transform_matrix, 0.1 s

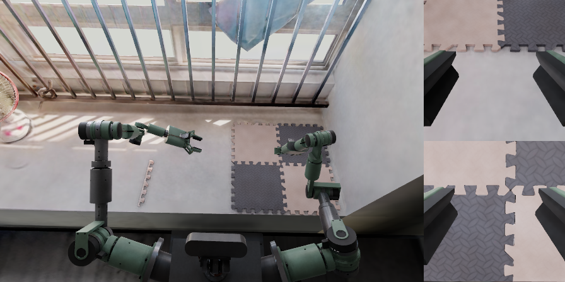R 533 -346 188, 33 5 -94, 0 -100 -5, 60. L 574 102 179, 0 -84 -54, -100 0 0, 59. Camera -107 -1 1380, 51 3 -86, 4 -100 -1
right matrix: 0.946 -0.001 0.326 0.533 -0.017 -0.999 0.045 -0.346 0.325 -0.048 -0.944 0.188; gripper: 0.060
left matrix: -0.003 -1.000 0.001 0.574 -0.538 0.001 -0.843 0.102 0.843 -0.003 -0.538 0.179; gripper: 0.059

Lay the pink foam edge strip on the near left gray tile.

right matrix: 0.930 -0.001 0.369 0.531 -0.019 -0.999 0.045 -0.373 0.368 -0.049 -0.928 0.207
left matrix: -0.005 -1.000 0.002 0.570 -0.540 0.001 -0.842 0.125 0.842 -0.006 -0.540 0.201; gripper: 0.060
